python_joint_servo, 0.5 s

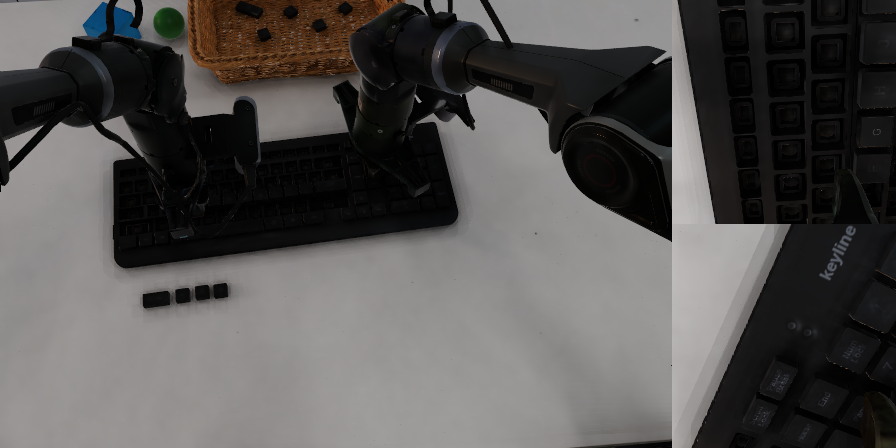R joints 33 136 -101 -4 58 96, 394 -66 34, 1 0 -100, -89 -45 -1, 3. L joints -22 124 -78 0 47 65, 370 158 50, 1 1 -100, -100 -5 -1, 30. Camera 7 26 684, 44 -5 -90, -11 -99 0
right.servo_j([0.577, 2.376, -1.756, -0.065, 1.008, 1.684])
right.gripper.move(0.003)
left.servo_j([-0.392, 2.160, -1.363, 0.008, 0.821, 1.132])
left.gripper.move(0.030)

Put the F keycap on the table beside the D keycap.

right.servo_j([0.568, 2.425, -1.726, -0.063, 0.926, 1.676])
left.servo_j([-0.380, 2.201, -1.383, -0.005, 0.815, 1.156])
left.gripper.move(0.031)
